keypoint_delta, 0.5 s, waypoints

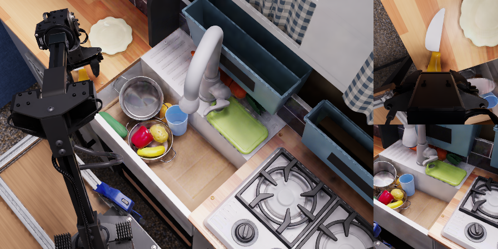R -210 810 469, 3 100 -7, 93 0 37, 43. Camera 844, 0 92 40, 100 0 0

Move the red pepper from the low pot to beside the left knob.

R588524440462494544476506466
